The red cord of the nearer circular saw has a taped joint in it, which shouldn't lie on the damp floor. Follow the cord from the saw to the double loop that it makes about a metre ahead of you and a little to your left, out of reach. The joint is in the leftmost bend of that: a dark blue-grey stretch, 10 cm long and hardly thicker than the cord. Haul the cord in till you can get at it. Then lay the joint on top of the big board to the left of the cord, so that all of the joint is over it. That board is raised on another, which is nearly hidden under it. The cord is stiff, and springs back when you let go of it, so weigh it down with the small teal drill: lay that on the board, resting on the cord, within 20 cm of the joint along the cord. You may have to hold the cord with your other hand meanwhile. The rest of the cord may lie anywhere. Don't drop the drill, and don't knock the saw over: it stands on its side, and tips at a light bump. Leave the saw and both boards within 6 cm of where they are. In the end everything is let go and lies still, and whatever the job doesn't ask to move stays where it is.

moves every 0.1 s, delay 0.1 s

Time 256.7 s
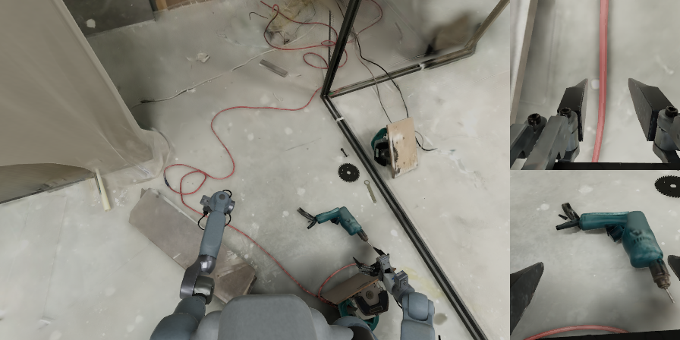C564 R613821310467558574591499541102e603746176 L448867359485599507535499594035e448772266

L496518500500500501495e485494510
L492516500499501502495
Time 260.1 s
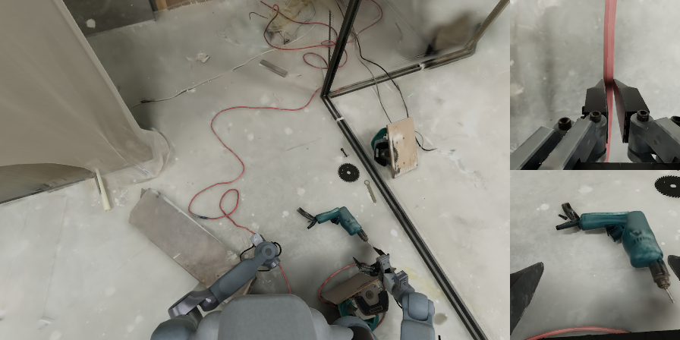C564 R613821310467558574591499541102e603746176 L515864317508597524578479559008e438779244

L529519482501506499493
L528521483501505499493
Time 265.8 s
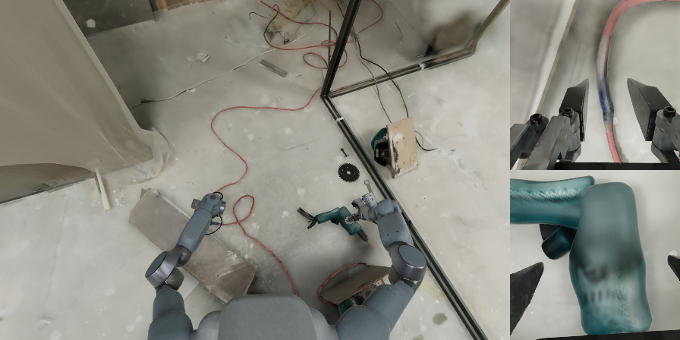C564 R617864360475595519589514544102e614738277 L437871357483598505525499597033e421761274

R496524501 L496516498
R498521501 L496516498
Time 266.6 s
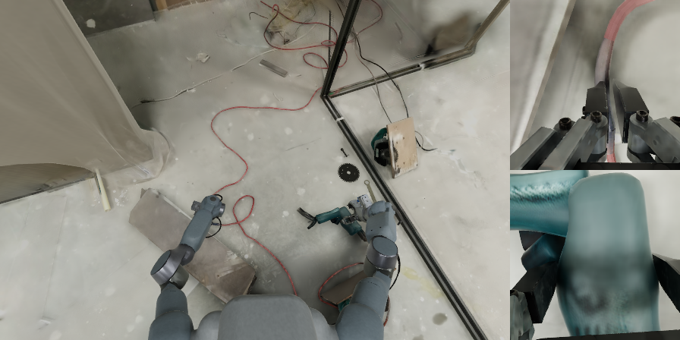C564 R616873361476595518589514543075e599745285 L436877356483599504524500597008e425762276

R498494500 L499492501
R498486501 L499485502
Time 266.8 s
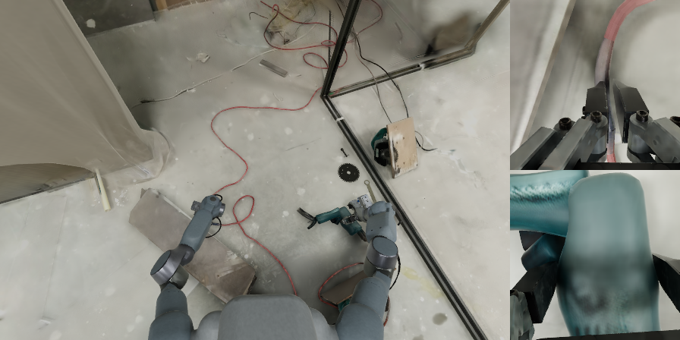C564 R615873360476595518589514543075e600745284 L435877356483599504524500597008e424762276

R497479505 L499481504
R496475511 L501481505
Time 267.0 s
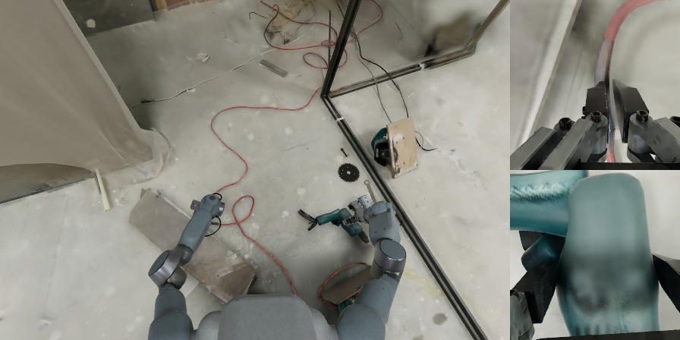C564 R616871358477596516589514543075e606743281 L435874356483598504524500597008e423761275

R494482512 L501488504
R495489511 L501494503
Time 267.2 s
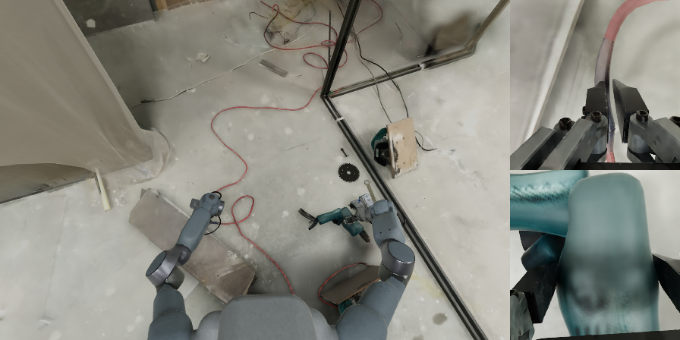C564 R616868359476596516589515543075e609740279 L435871357483598504524500597008e421761275

R498494508 L500498501
R499494508
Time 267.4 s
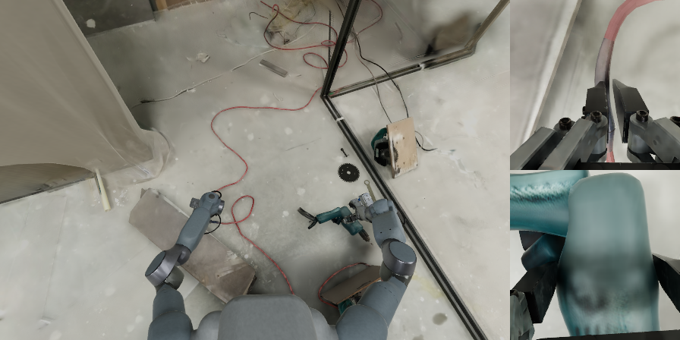C564 R615867360476596517589515544075e610740279 L435870357483599504525500597008e421761275

R499494508
R499494508
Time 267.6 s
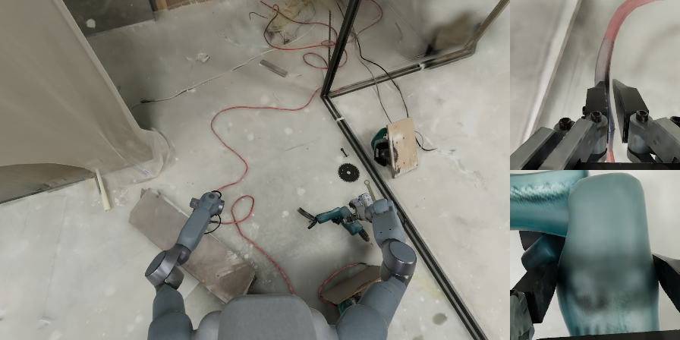C564 R615867360476596517589515544075e610740279 L435870357483599504525500597008e421761275

R500495506
R500497503
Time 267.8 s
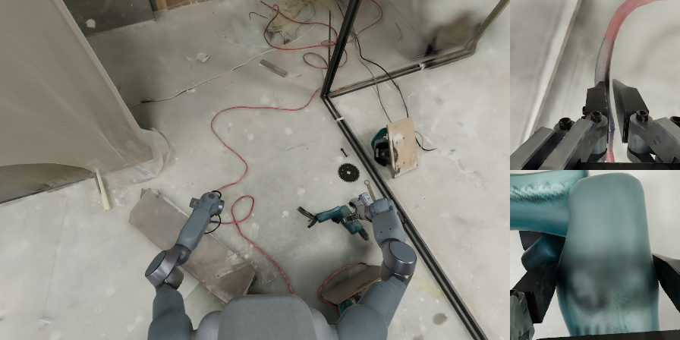C564 R615867361475595517589515543075e610740279 L435870357483599504524500597008e421761275

R501499502
hold
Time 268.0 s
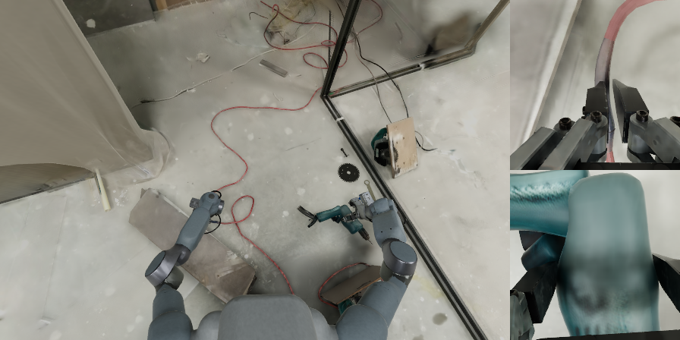C564 R615866361476595518589515543075e610740279 L435870357483599504524500597008e421761275

hold
hold
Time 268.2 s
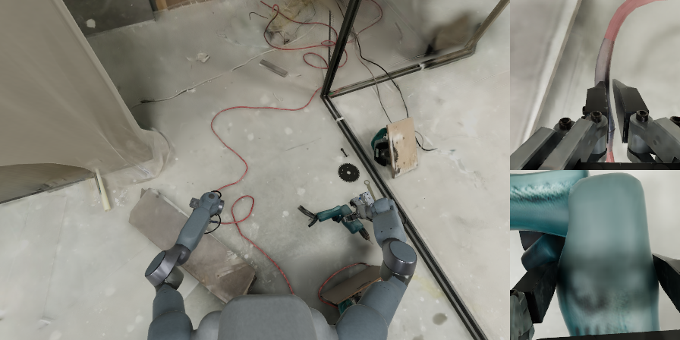C564 R615866361476595518589515543075e610740280 L435870357483599504524500597008e421761275

hold
hold
hold
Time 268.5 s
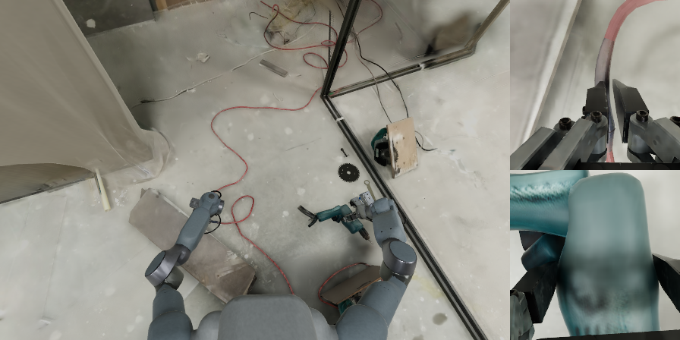C564 R615866361475595518589515543075e610740280 L435870357483599504524500597008e421761275

hold
hold
